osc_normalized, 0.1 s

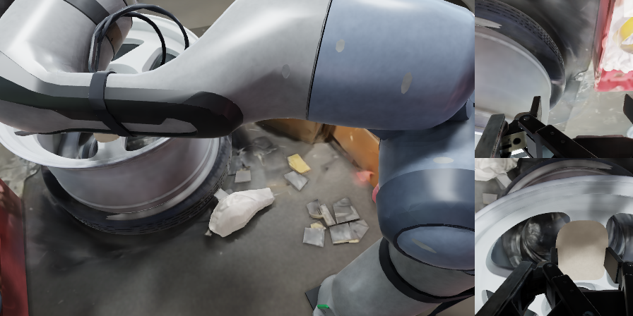R 442 95 434, 17 -7 -98, 16 99 -5, 53. L 352 356 402, 49 0 -87, 2 100 2, 88. Camera -2 3 884, 51 -20 -84, -38 -93 0

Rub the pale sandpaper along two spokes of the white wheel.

[0.001, -0.001, -0.002, 0.000, 0.000, 0.000, 0.69, 0.000, 0.000, 0.000, 0.000, 0.000, 0.000, -1.00]
